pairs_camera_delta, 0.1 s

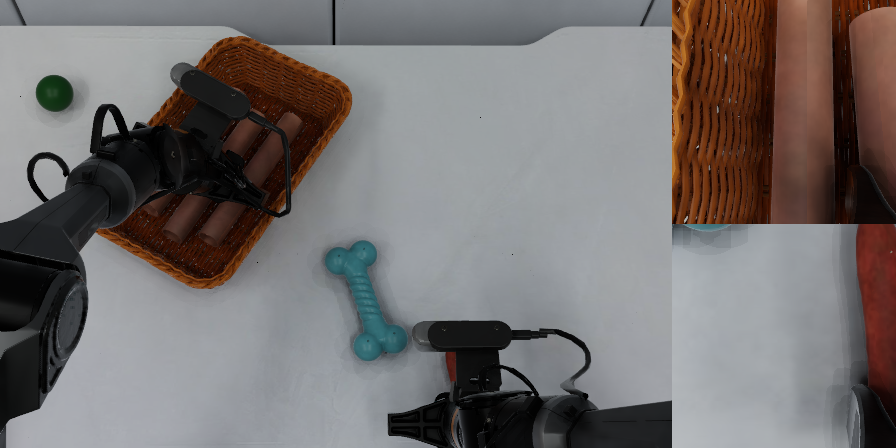R 129 194 929, 2 14 99, 100 -2 -1, 16. L -130 -68 1038, 19 -7 98, 87 48 -13, 26. Camera 931, 0 -46 -89

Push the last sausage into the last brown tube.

R: position x=-2 y=-2 z=-2 rotation rx=+0.4 ry=-0.1 rz=+0.0 grip=-9 | L: position x=+0 y=+0 z=+0 grip=-4
